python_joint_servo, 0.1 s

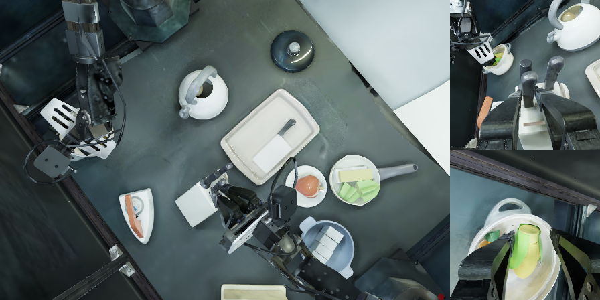R joints -45 11 30 -51 51 62, 352 -292 63, 54 -31 -78, 19 -86 47, 39. L joints 26 5 44 31 -37 17, 156 13 149, 13 -95 -29, -82 7 -57, 12. Camera 148 21 766, -8 -10 -99, -78 62 0
right.servo_j([-0.783, 0.187, 0.522, -0.890, 0.890, 1.077])
right.gripper.move(0.039)
left.servo_j([0.453, 0.086, 0.774, 0.536, -0.638, 0.289])
left.gripper.move(0.012)

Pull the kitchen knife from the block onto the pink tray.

right.servo_j([-0.775, 0.180, 0.515, -0.882, 0.900, 1.070])
right.gripper.move(0.047)
left.servo_j([0.450, 0.076, 0.775, 0.533, -0.636, 0.287])
left.gripper.move(0.000)
